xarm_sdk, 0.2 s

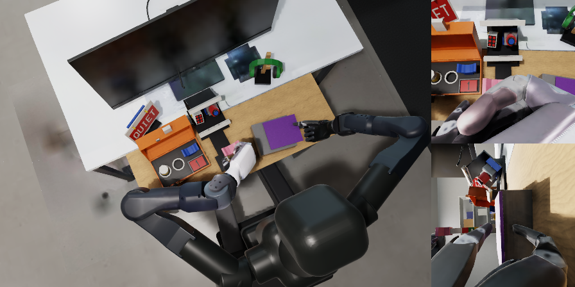R 359 -273 46, 49 87 -11, -6 -10 -99, 26, tips 16 93 171, 17 136 185, 0 92 117, -19 97 120, -36 104 117. L 330 20 291, 59 1 -81, 1 -100 -1, 81, tips -8 74 167, -6 167 175, 10 97 113, 24 100 112, 41 104 109. Camera 177 167 1456, 18 -8 -98, -44 -90 0
right.set_servo_cartesian([359.1, -273.2, 46.1, -96.6, 0.0, -29.4])
right.set_gripper_position(226)
right.move_thumb(15.9, 93.3, 170.6)
right.move_index(16.5, 136.3, 185.3)
right.move_middle(-0.1, 92.5, 117.0)
right.move_ring(-18.5, 97.4, 119.8)
right.move_little(-35.9, 103.5, 116.9)
left.set_servo_cartesian([330.2, 19.9, 290.9, -179.4, -36.0, 0.4])
left.set_gripper_position(720)
left.move_thumb(-7.9, 73.6, 166.7)
left.move_index(-6.1, 167.4, 175.3)
left.move_middle(9.7, 97.0, 112.7)
left.move_ring(24.4, 100.1, 112.2)
left.move_little(41.2, 103.8, 108.8)

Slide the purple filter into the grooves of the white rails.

right.set_servo_cartesian([358.3, -272.8, 46.0, -96.6, 0.0, -29.4])
right.set_gripper_position(0)
right.move_thumb(14.9, 101.0, 167.3)
right.move_index(16.2, 125.5, 181.3)
right.move_middle(0.0, 92.5, 116.9)
left.set_servo_cartesian([330.2, 20.1, 290.7, -179.4, -36.1, 0.4])
left.set_gripper_position(765)
left.move_thumb(-7.9, 73.8, 166.7)
left.move_index(-6.0, 167.1, 175.3)
left.move_little(41.2, 103.9, 108.6)
